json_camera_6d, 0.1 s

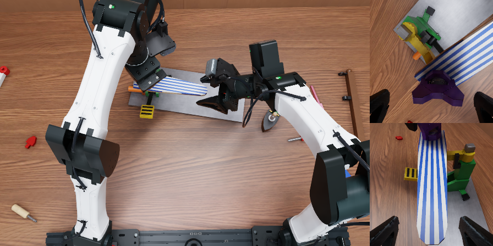R 47 -83 817, -86 4 51, 16 -92 35, 65. L -111 -130 782, -2 23 97, 62 77 -16, 87. Camera 912, 0 -33 -95
{"right": {"position": [0.047, -0.083, 0.817], "rotation": [-0.486, -0.383, -0.786, 0.160, -0.923, 0.350], "gripper": 0.065}, "left": {"position": [-0.111, -0.130, 0.782], "rotation": [0.784, -0.600, 0.157, 0.620, 0.767, -0.164], "gripper": 0.087}}

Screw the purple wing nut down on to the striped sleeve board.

{"right": {"position": [0.066, -0.089, 0.804], "rotation": [-0.489, -0.361, -0.794, 0.172, -0.932, 0.318], "gripper": 0.065}, "left": {"position": [-0.108, -0.131, 0.764], "rotation": [0.783, -0.611, 0.118, 0.622, 0.768, -0.150], "gripper": 0.088}}
